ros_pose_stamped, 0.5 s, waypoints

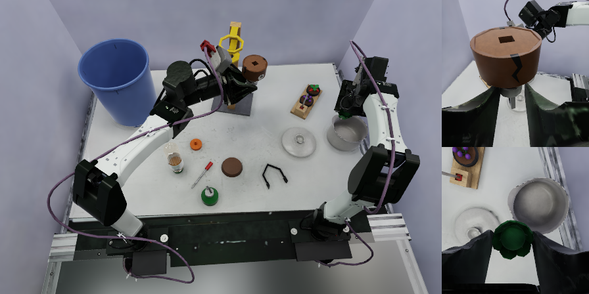R 369 -428 192, 53 -21 -82, -35 -94 2, 53. L 329 -71 405, 26 -96 13, -97 -26 2, 31. Camera -158 35 957, 47 -2 -88, -5 -100 0
right_pose: {position: {x: 0.3692, y: -0.4279, z: 0.1921}, orientation: {x: 0.940, y: -0.167, z: 0.290, w: 0.060}}
right_gripper: {position: 0.0526}
left_pose: {position: {x: 0.3286, y: -0.0711, z: 0.4053}, orientation: {x: 0.528, y: -0.397, z: 0.593, w: 0.461}}
left_gripper: {position: 0.0309}

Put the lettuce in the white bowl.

right_pose: {position: {x: 0.3859, y: -0.5002, z: 0.1137}, orientation: {x: 0.928, y: -0.220, z: 0.292, w: 0.068}}
right_gripper: {position: 0.0120}
left_pose: {position: {x: 0.3812, y: 0.0414, z: 0.4546}, orientation: {x: 0.630, y: -0.276, z: 0.638, w: 0.346}}
left_gripper: {position: 0.0000}
